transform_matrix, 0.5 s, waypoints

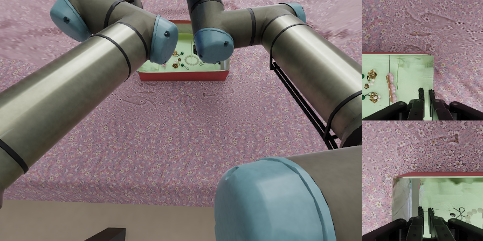R 666 -119 23, 0 -24 -97, -3 97 -24, 9. L 659 126 78, -1 0 -100, -4 100 0, 8. Camera 260 -22 683, 28 2 -96, 4 -100 -1
right matrix: -0.999 -0.034 0.002 0.666 -0.033 0.970 -0.242 -0.119 0.006 -0.242 -0.970 0.023; gripper: 0.009
left matrix: -0.999 -0.044 -0.005 0.659 -0.044 0.999 -0.002 0.126 0.005 -0.002 -1.000 0.078; gripper: 0.008

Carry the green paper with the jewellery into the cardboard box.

right matrix: -0.999 -0.033 0.003 0.666 -0.033 0.970 -0.241 -0.119 0.005 -0.241 -0.971 0.023; gripper: 0.022
left matrix: -0.999 -0.043 -0.005 0.659 -0.043 0.999 -0.002 0.121 0.005 -0.001 -1.000 0.078; gripper: 0.000
